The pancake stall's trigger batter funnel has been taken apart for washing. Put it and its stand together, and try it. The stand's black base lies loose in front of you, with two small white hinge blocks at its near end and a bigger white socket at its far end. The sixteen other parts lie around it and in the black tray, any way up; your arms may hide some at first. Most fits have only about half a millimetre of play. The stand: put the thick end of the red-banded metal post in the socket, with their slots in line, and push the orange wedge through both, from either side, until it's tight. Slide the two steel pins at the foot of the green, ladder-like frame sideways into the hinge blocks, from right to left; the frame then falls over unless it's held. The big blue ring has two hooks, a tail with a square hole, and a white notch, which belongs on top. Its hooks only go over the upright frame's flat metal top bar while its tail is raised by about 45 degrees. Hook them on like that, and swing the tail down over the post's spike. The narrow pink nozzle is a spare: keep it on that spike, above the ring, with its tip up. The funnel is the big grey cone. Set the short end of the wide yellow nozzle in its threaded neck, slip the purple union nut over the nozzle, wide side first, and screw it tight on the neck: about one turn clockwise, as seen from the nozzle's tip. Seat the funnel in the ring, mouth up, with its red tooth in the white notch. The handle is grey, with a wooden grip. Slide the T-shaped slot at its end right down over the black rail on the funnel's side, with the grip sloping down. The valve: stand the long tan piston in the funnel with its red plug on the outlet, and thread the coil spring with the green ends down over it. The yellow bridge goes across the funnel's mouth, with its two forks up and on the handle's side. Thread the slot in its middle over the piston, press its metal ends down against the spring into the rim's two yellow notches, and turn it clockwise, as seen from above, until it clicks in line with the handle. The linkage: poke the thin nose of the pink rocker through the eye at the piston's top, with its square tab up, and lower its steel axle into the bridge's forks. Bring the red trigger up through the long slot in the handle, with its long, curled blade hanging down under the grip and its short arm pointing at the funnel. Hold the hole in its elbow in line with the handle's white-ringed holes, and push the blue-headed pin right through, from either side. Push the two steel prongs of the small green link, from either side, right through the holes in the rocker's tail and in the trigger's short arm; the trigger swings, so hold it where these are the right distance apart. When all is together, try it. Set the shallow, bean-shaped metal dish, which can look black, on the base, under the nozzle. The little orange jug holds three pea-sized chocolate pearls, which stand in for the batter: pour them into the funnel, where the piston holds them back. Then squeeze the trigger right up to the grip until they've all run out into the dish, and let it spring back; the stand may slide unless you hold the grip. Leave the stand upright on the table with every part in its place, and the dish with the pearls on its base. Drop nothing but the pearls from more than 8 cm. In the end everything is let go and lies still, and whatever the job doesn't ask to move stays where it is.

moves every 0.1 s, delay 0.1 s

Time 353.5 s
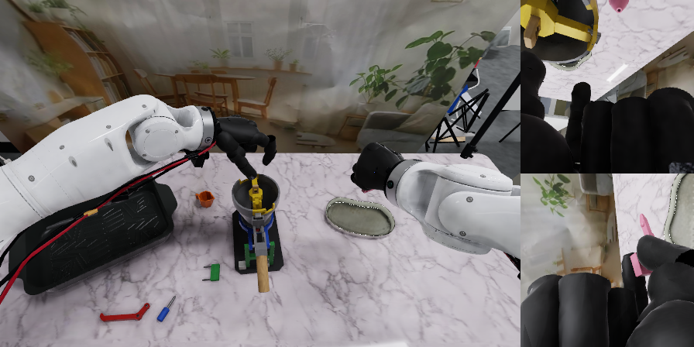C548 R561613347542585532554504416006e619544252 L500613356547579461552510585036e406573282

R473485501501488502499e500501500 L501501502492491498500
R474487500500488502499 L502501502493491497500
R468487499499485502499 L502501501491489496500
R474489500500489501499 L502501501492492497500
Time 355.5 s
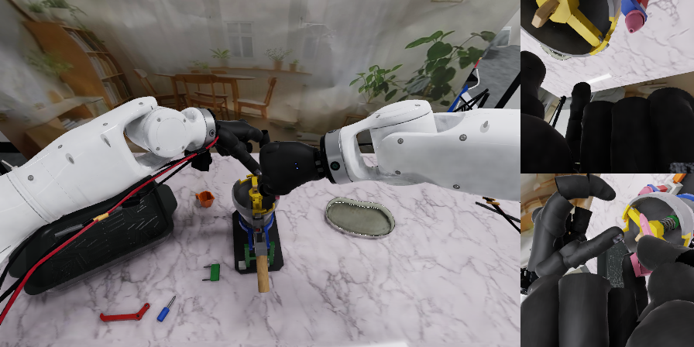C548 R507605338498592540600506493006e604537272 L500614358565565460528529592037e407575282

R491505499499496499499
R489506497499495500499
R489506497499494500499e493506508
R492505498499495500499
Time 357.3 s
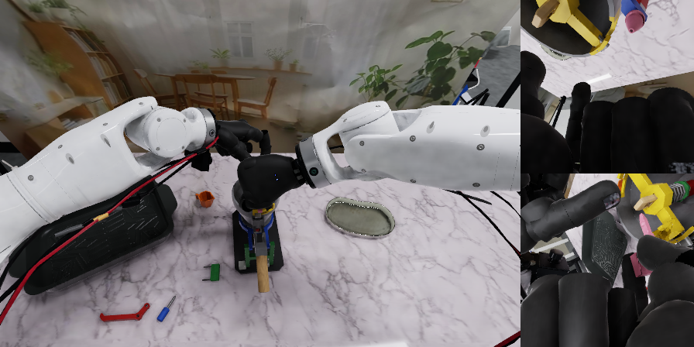C548 R499611335492593535599505509006e597539279 L500614358565565460528529592037e407575282

R500506500
R500502500
hold
hold
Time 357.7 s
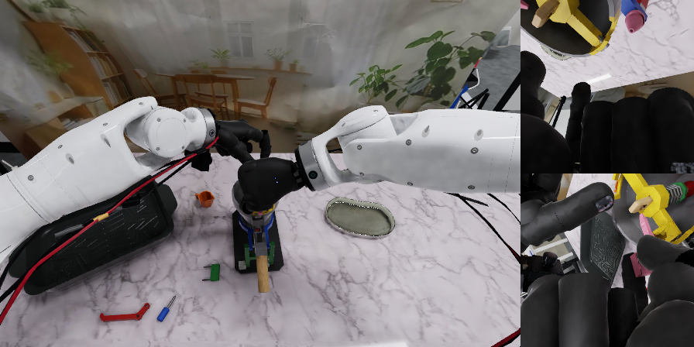C548 R499613335492593535599505509006e596540280 L500614358565565460528529592037e407575282

hold
R500502500499499500500
R501504500
R501505502
R500504504
R499503505
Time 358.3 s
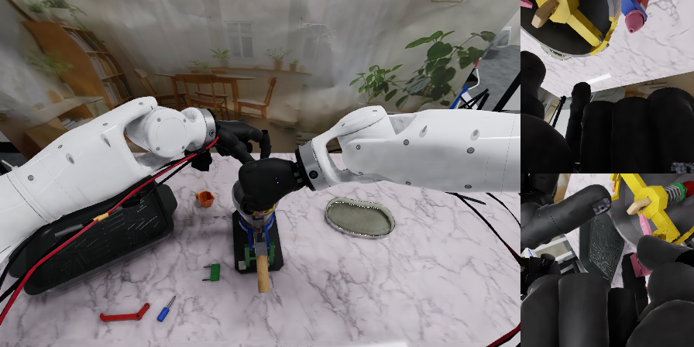C548 R499614336492594534599505510006e595540281 L500614358565565460528529592037e407575282

R500503505499500500500
R500502505
R500502505498500499500
R499502505497500499500
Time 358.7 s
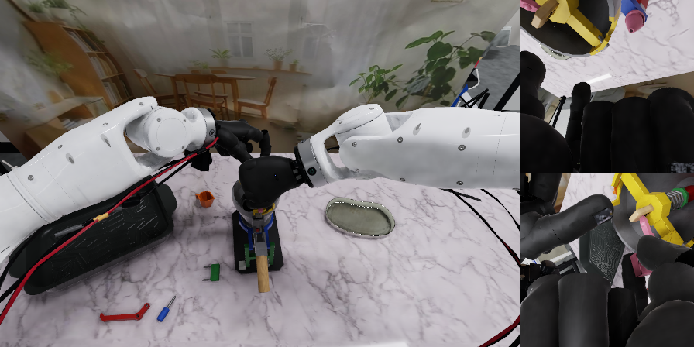C548 R499615338492594533599504510006e594541282 L500614358565565460528529592037e407575282

R499501505497500500500
R500500503
hold
hold
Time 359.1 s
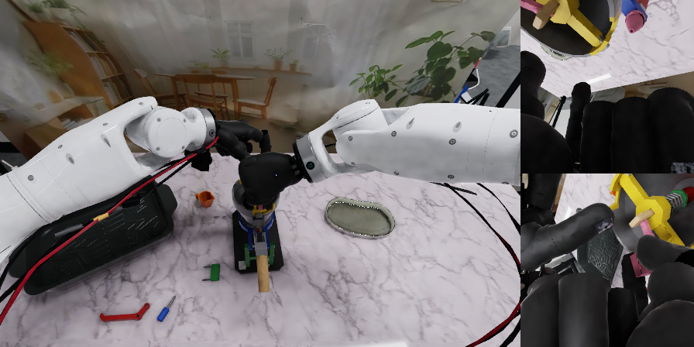C548 R499615339493595530599505510006e592541283 L500614358565565460528529592037e407575282

hold
R499502501505502499500
R499504502510504498500
R499505499514502500500
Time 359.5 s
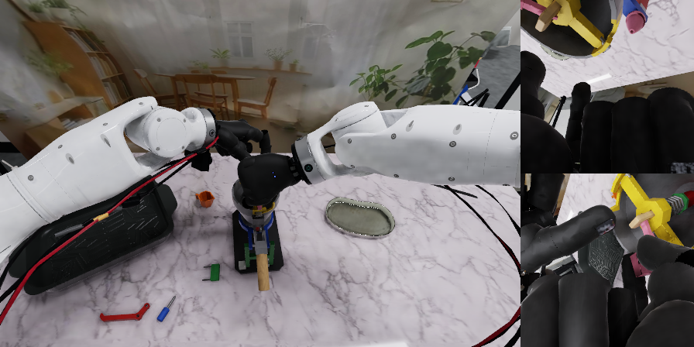C548 R499616340495593537600502507006e593541282 L500614358565565460528529592037e407575282

R500505497515500501500
R501504496508500501500
R501502497
hold
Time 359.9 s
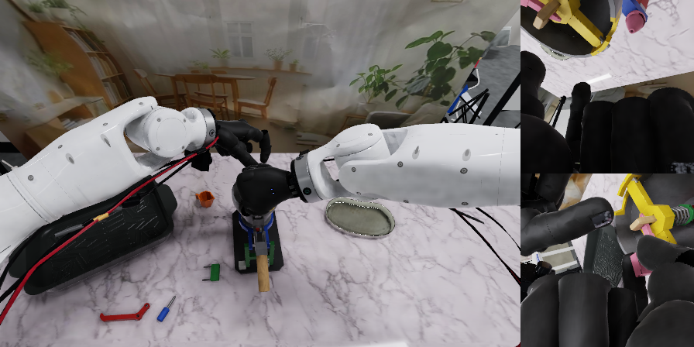C548 R499617339494587549600502508006e596542281 L500614358565565460528529592037e407575282

hold
R501500500500500500514
R501500500500500500510
R501500500500500500505
hold
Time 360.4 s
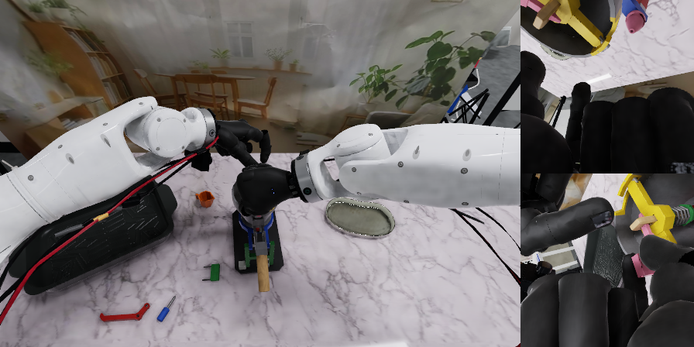C548 R499617339494587549600503508009e596542281 L500614358565565460528529592037e407575282

hold
hold
R500499501500500500512
R500498501500500500512
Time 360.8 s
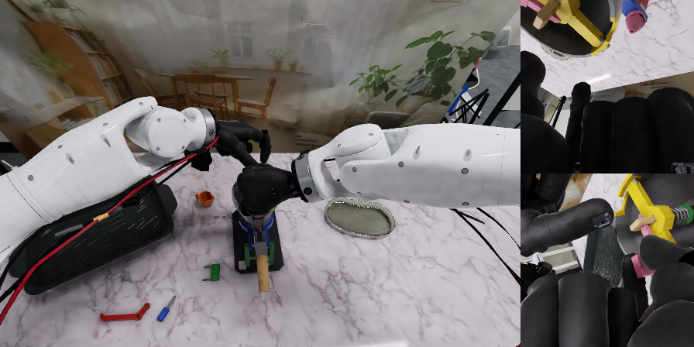C548 R499617339494587549600503508014e596542280 L500614358565565460528529592037e407575282

R500496502501500500506
R500495502
R501488493
R501481483
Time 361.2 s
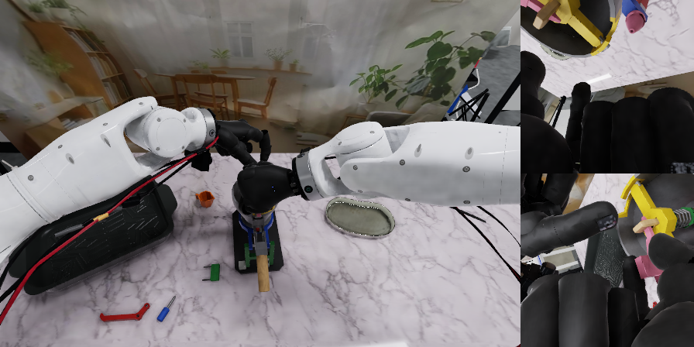C548 R499615339494587549600502508019e597541279 L500614358565565460528529592037e407575282

R500477477
R499477476
R499485485
R498494495
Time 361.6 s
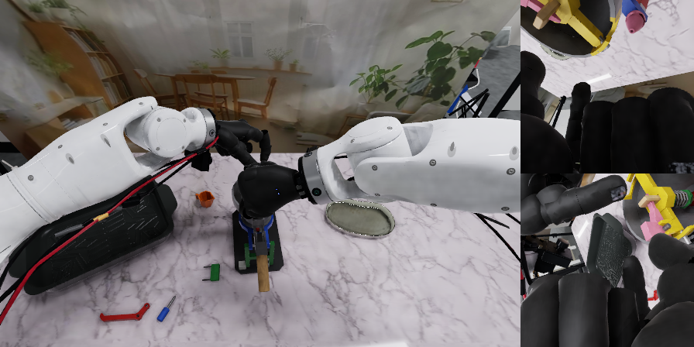C548 R500607331494587549600503508019e601538275 L500614358565565460528529592037e407575282

hold
hold
hold
L486502495502498504486
L472503490503496508486
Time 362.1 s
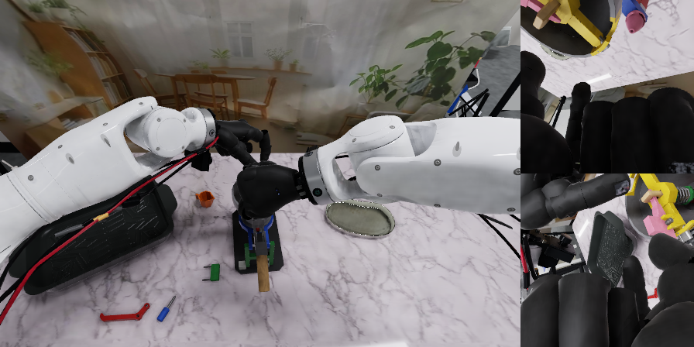C548 R500607331494587549600503508019e602538275 L498613358564567462526528592034e404575280

L466504486504495510494
L468505485504496510500
L469505484503497510500
L469505485503497510500
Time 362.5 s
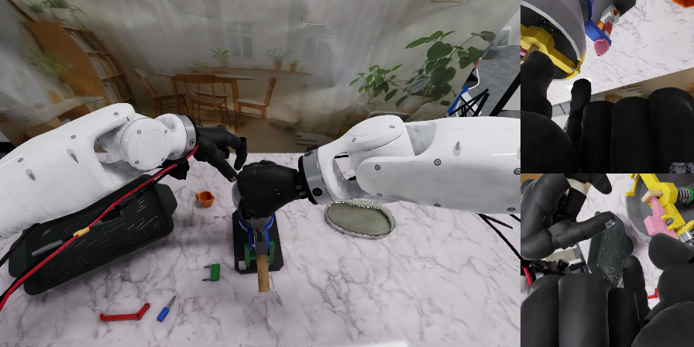C548 R500607331494587549600503508019e601537275 L484616353556577470515526595026e395572274

R487494498498502499510 L469506484504497509500
R475488497497504499510 L469509483504497509500
R468484497499503499505 L470510482503497509500
R469497494498503499500 L471511481502498508500
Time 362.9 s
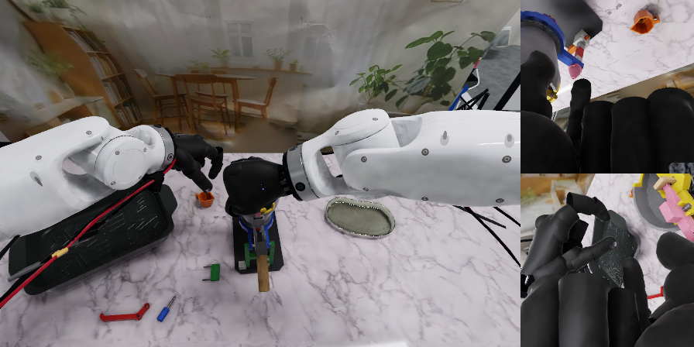C548 R492604331498588547600501502027e596537279 L471618348546586478506522597026e387569266

R468508491497503500500 L471511481502498508500
R469514490497504501500 L470512481502498508500
R471516488497504501500 L471512480502499508500e486499476
R473519486497504501500 L471513480502499507500e487499476
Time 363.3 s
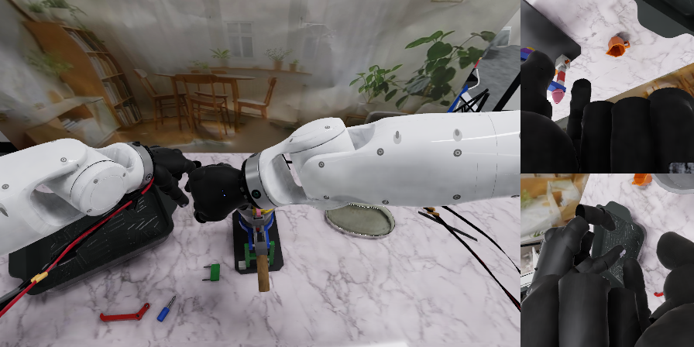C548 R479608327500590543600502497027e587538285 L458622341536592483501518598026e381567258

R473520486496504501500 L473512480502498506500
R474522484496504501500 L472511480502498507500
R476522485496505502500 L473513478502499507500
R477523483496505502500 L473513478502500506500
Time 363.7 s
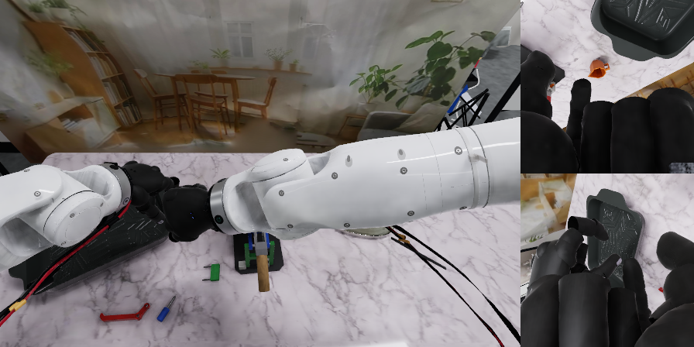C548 R469617320501592538599503490027e578544290 L446626334527595487497514599026e376564248

R478524483496505501500 L474514477501500506500
R479525482495505501500 L474514477501499506500
R480525483495505501500 L475514477501499506500
R481525483495505501500 L475514476501500506500
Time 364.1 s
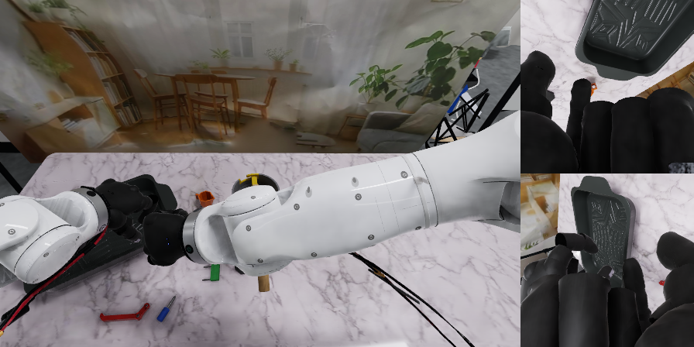C548 R460626313502595533598503483027e570552293 L434631326518598490494511599026e373560238

R481526482495505501500 L475515476501500505500
R482527482495505501500e482528501 L475515476501500505500
R485529483495505501500e483529499 L475516475501500505500
R485529483495505501500 L476517474501500504500
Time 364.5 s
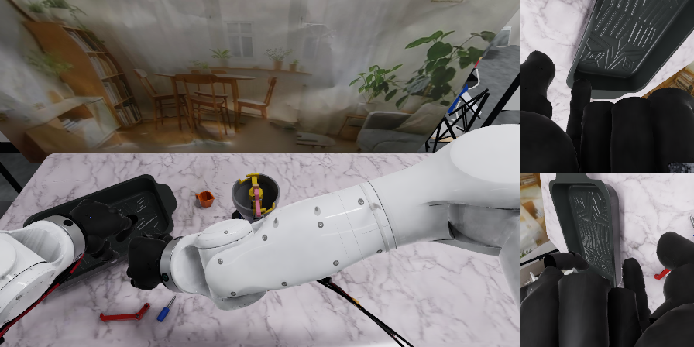C548 R453637306503597526597503475027e561561294 L424636318511599493494507600026e371555230

R486529484495505501500 L476517474501500504500
R488532484495505500500 L477519474500500504500
R490533485495505500500 L478520474500500503500
R491531486496504500500 L480519476501499503500
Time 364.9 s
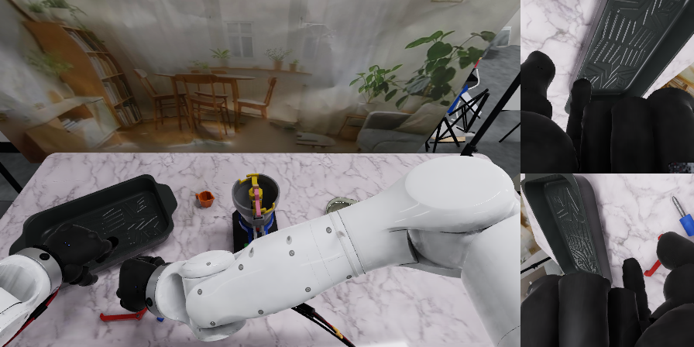C548 R447648299504598519595503469027e555570293 L415643308506600496494505600026e370551223

R495521492497503500500 L485513484
R496517494498502500500 L489512487499500501500
R495516494498502500500 L489511488500500502500
R495516492498502500500 L489511487
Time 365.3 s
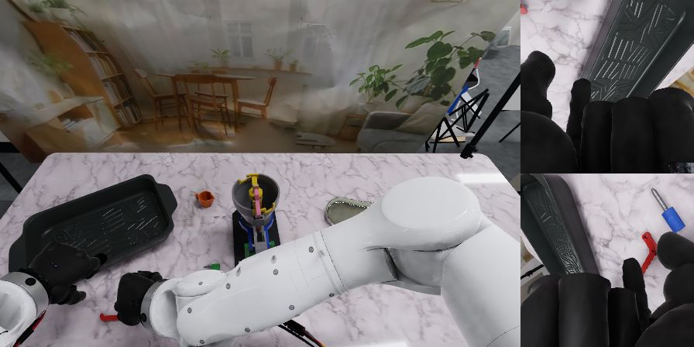C548 R445656296504599515594501465027e551576291 L409648303502600497493503600026e371549221

R496513495 L492509489
R498511496499502500500 L492507492501500501500
R498509497 L493506493
R498508497499501500500 L495506493
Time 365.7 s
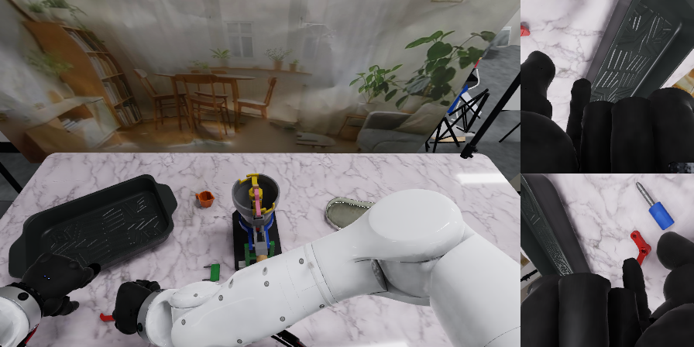C548 R443660294504599513593501463027e548580290 L407650300501600498493502600026e371548220

R499507498 L495505494
R499507498499501500500 L495505494500500501500
R498507497 L494505494
R499505498 L497503495
